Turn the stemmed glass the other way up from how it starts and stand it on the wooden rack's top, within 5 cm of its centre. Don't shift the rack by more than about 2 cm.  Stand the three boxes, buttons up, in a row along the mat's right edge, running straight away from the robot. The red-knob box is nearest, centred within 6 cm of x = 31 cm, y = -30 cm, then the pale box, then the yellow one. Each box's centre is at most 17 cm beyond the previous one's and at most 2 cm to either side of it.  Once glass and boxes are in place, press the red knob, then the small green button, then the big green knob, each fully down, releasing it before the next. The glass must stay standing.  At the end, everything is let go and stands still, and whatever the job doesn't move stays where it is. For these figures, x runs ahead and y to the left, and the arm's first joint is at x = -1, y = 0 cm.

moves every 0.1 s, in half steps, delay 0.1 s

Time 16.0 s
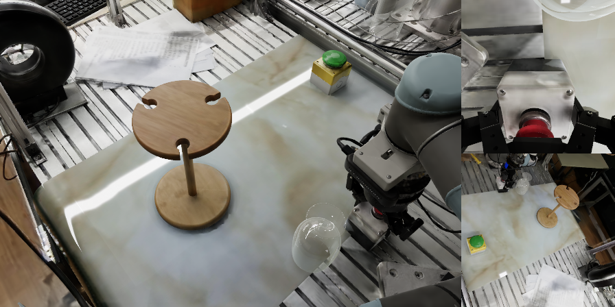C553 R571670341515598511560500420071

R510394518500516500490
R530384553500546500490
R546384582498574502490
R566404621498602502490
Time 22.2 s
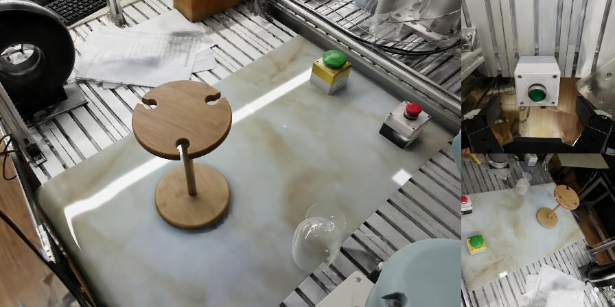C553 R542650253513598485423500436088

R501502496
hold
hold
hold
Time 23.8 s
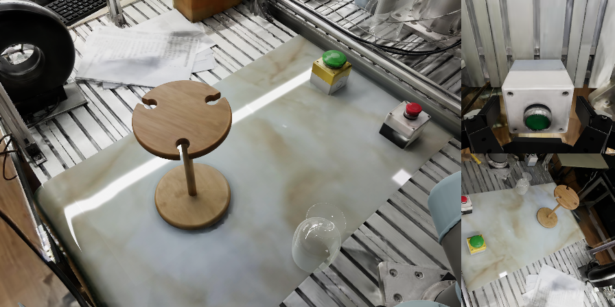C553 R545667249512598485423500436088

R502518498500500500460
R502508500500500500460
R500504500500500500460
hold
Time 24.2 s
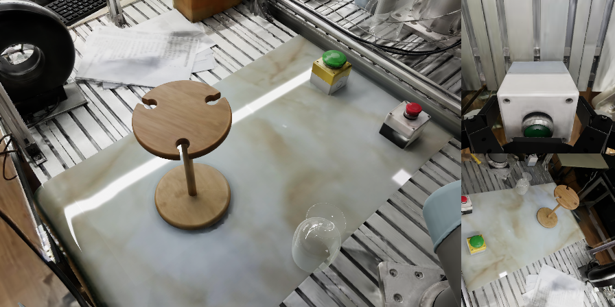C553 R546670249512598485423500436088

R500502500500500500460
R500500500500500500460
R500500500500500500460
R500500500500500500460
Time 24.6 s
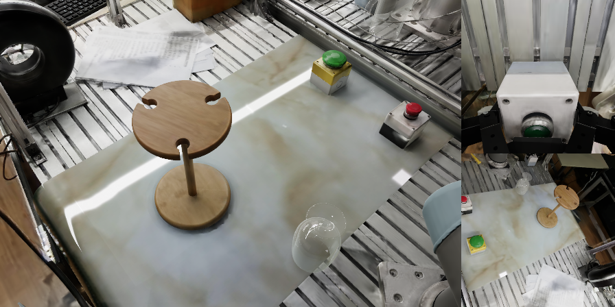C553 R546670249512598485423500436071

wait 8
R500486502
R498470502
R486430523499504496490
R474394542499508494490
R459364578498516490490
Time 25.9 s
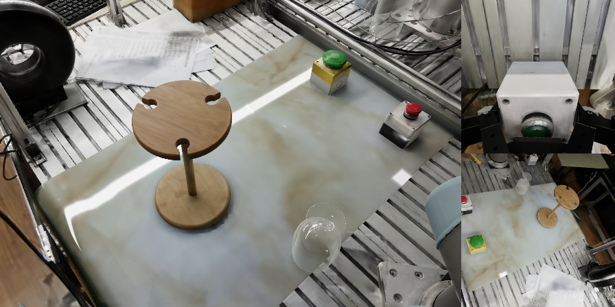C553 R545667250513598485423500436071

R447346607498520488490
R445346636496526489490
R445348659494530489490
R456364681494534493490
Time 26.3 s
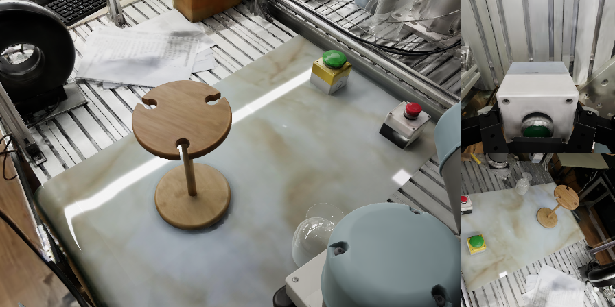C553 R539650261516597483418503442071

R466376697495536497490
R483400712498536500490
R495418722501536504490
R511438729503532505490
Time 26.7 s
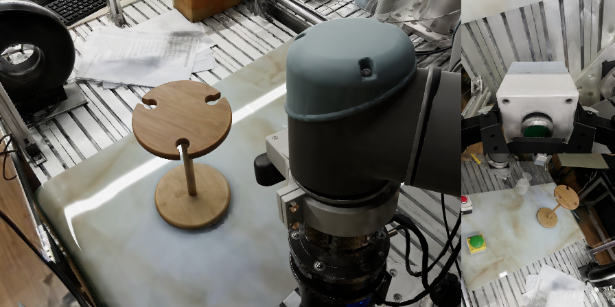C553 R534636284515597479411504455071

R522452732503530505490
R533468734504522507490
R541480735503518505490
R549492735503508505490
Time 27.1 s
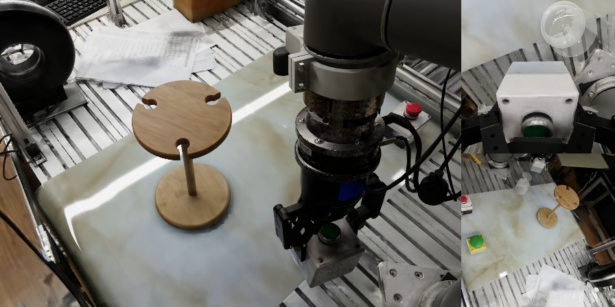C553 R535630311510597478406502466071

R556500736505502505490
R562510734503494505490
R567516733503490505490
R574528728503484505490
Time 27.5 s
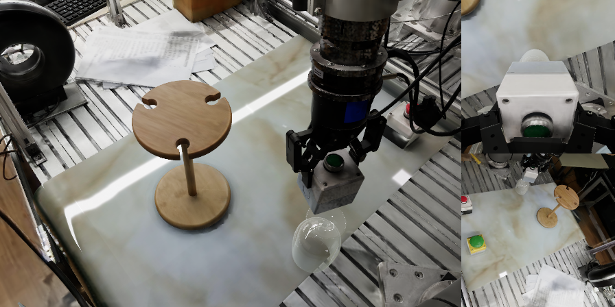C553 R541629339507598480405500468071

R582536724503480504490
R589548718503478504490
R596558715502476502490
R603570707502474502490
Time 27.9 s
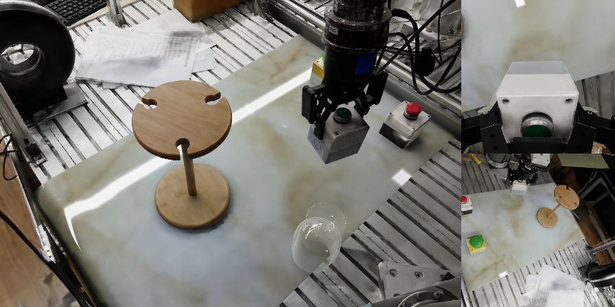C553 R549633363506598481408499462071

R608578702502474502490
R613586695502472500490
R616592690502472500490
R619598686502472498490
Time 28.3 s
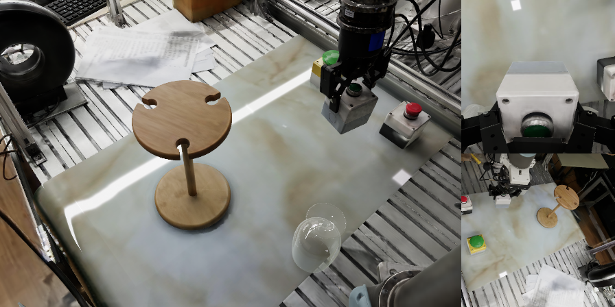C553 R560642388508598482412498452071

R622602681502472498490
R614608662502474498490
R606612645502476498490
R579604606500482498490
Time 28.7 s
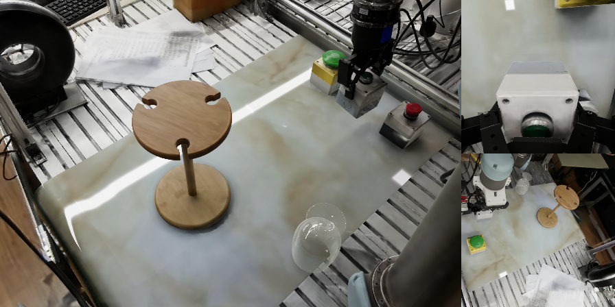C553 R576655412510598484419499441071

R556594572500488498490
R533574542500492500490
R519556523
R510536508
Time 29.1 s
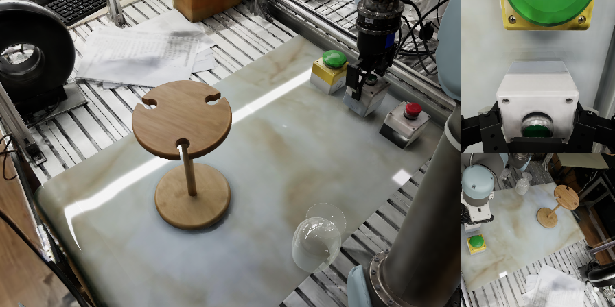C553 R583666422512598485423500437071

R507522503
R504510501500500500517
R502504502500500500517
R502502502500500500518
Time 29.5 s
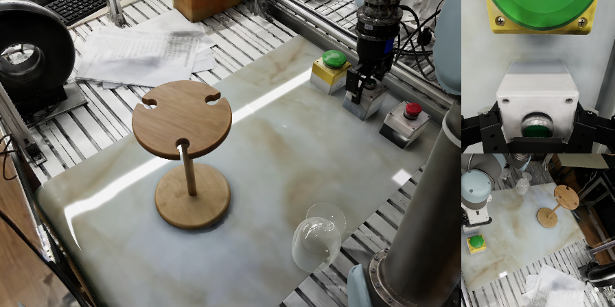C553 R584670423512598485423500436071

R502502500500500500517
R502502500500500500517
hold
hold
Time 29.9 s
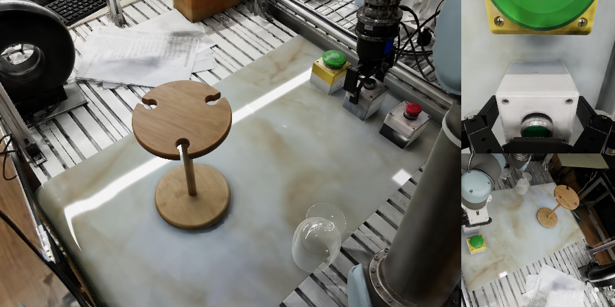C553 R584670423512598485423500436088

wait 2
R500484500
R500470500
R500432500
R500398502
R493374487494504499500
R484362473488506501500
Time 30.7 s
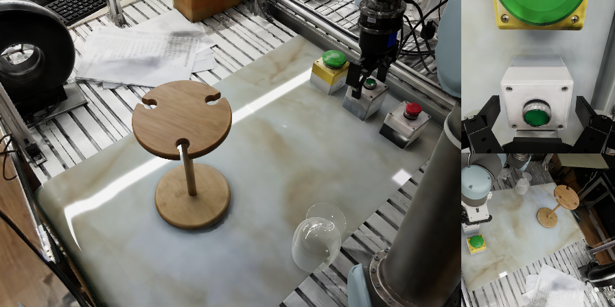C553 R584664423512598485423499436088

R464378434470514502500
R445398401454522504500
R424422363435530503500
R410442333420536500500
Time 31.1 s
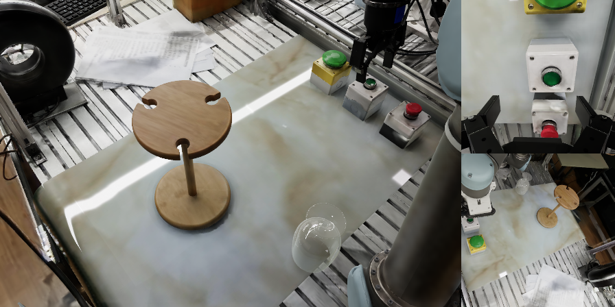C553 R581650417510596474420492440088

R400450315411540494500
R393454304406540489500
R391454300404538479500
R391454300402536473500
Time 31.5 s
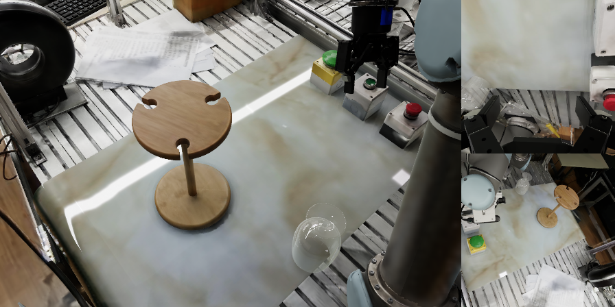C553 R570644395504581442412475459088

R391454300401532466500
R391454302400526460500
R393454304402520453500
R394454306401514447500
